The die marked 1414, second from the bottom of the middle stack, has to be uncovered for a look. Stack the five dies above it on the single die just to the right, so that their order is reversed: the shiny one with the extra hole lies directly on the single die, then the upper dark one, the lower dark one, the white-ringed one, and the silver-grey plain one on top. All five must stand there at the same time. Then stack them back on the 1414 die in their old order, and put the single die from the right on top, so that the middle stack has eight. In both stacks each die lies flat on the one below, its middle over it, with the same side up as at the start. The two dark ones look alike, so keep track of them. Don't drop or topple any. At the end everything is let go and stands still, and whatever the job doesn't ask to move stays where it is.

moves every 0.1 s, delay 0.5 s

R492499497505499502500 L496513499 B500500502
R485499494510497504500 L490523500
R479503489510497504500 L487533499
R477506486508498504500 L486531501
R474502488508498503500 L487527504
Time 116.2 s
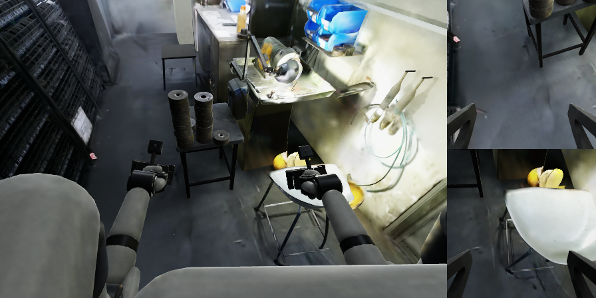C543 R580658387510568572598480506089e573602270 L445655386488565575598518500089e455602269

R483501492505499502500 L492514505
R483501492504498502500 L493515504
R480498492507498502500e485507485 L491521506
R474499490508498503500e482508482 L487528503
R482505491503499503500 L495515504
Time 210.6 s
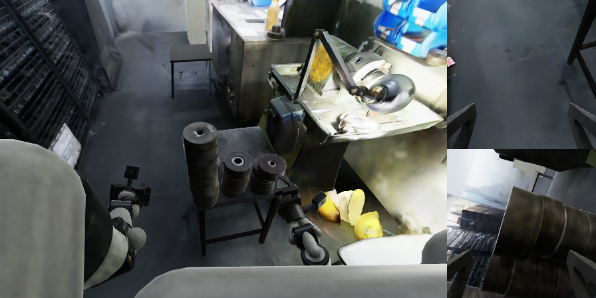C545 R551650361482502598531595504088e565615232 L420687376488566574598518500089e456596283

R501498503506500470500
R500498502502499492500
R500498502
R500499502
R499498502
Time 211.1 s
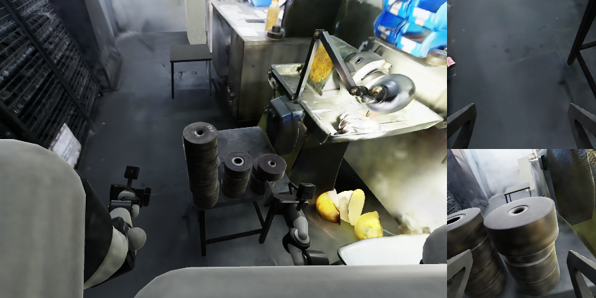C545 R550649360481501598597518518088e569614235 L420687376488566574598518500089e456596283

R499498502
hold
hold
hold
hold
hold
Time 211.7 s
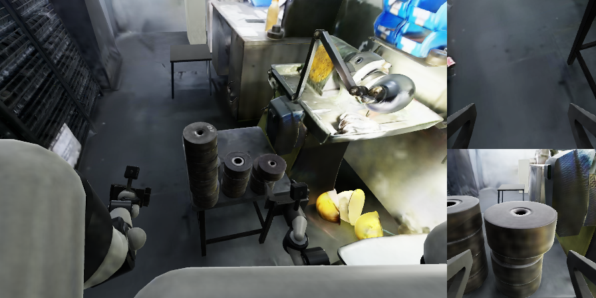C545 R550649361481500598598500519088e571614238 L420687376488566574598518500089e456596283

hold
R499501506500500500481
R497501513500500500481
R497500515500500499490
R496498514
R496499511
R497501509
R496501508e490503506
R497502508e490503506
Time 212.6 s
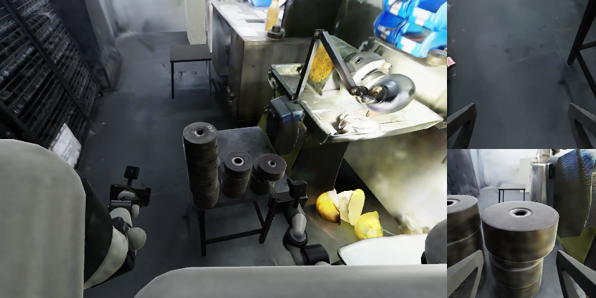C545 R550649363480500598598500520068e571614240 L420687376488566574598518500089e456596283

R497502510
R496501512
R496500516
R495499518
R495498518
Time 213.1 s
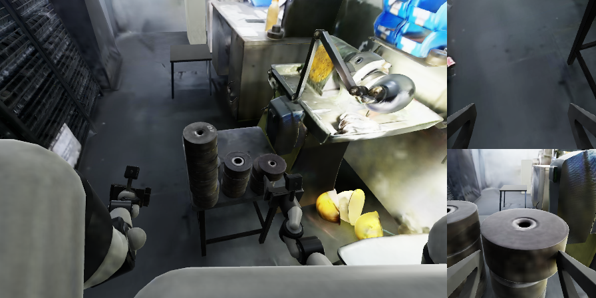C545 R548648368480500598598500520069e569614244 L420687376488566574598518500089e456596283

R496498516
R497497510
R498497505
R500498497
R501499492
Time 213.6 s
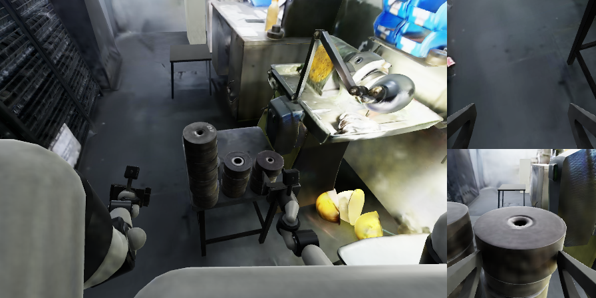C545 R547649374480501598598500520070e566614249 L420687376488566574598518500089e456596283

R501499478501500500520
R501501466500500500520
R501508471498501500512
R488509482
R473503489
